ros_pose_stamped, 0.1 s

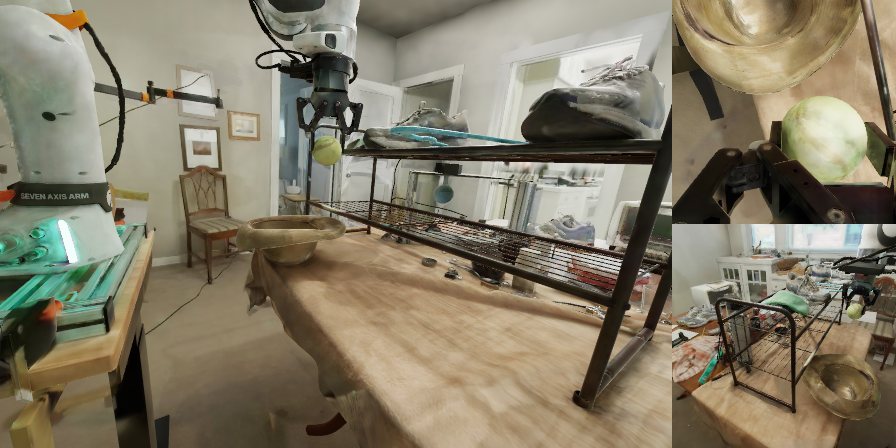R 465 -116 310, 4 10 -99, 97 -25 1, 63. Camera 190 -673 275, 47 86 -21, 88 -47 5
pose: {position: {x: 0.4652, y: -0.1159, z: 0.3099}, orientation: {x: -0.790, y: -0.610, z: -0.047, w: 0.030}}
gripper: {position: 0.0631}

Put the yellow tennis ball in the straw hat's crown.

pose: {position: {x: 0.4572, y: -0.0874, z: 0.2928}, orientation: {x: -0.757, y: -0.652, z: -0.040, w: 0.024}}
gripper: {position: 0.0234}
